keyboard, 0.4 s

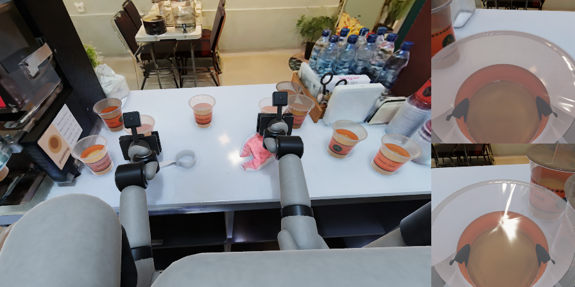R 185 480 591, 2 35 94, 100 0 -2, 65. L -246 481 503, -19 35 92, 98 1 20, 65. Base. Camera 530, -1 72 70, 100 2 0

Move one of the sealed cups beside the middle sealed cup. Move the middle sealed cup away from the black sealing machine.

R> d1 r3 s3 k1 x5 L> a3 r1 s4 k1 x5
